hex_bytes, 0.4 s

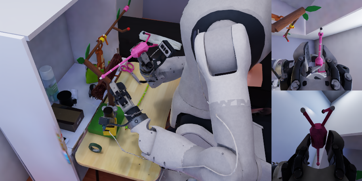R 13 501 739, -23 -86 -45, -52 -28 81, 38. L -83 596 658, -56 -43 71, -19 -76 -62, 29. Camera 957, 0 69 73, 100 0 0

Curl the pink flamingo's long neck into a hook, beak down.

800800800800800800FFF80E866A0A7CB81E846CAC
